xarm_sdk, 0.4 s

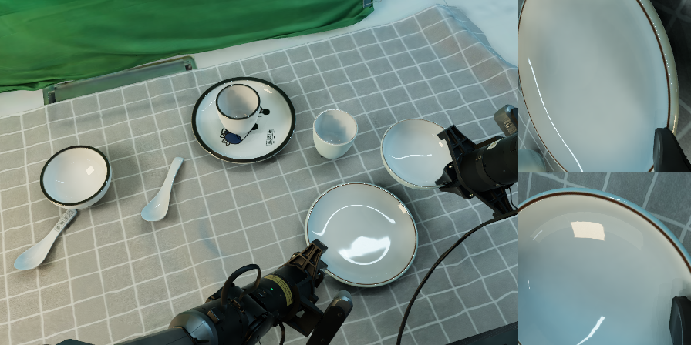R 279 -345 92, 32 12 -94, -88 -32 -34, 5. L 215 -118 22, 33 -61 -72, -41 59 -69, 22. Camera 11 26 766, 47 -13 -88, -26 -97 0
right.set_servo_cartesian([279.4, -345.0, 91.8, -160.1, 0.0, -69.9])
right.set_gripper_position(44)
left.set_servo_cartesian([215.4, -117.5, 22.2, -136.2, -3.1, -148.4])
left.set_gripper_position(188)

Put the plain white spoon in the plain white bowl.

right.set_servo_cartesian([228.7, -265.0, 64.7, -160.4, 0.3, -44.8])
right.set_gripper_position(0)
left.set_servo_cartesian([280.7, -44.1, 68.1, -152.3, -18.3, -112.4])
left.set_gripper_position(186)
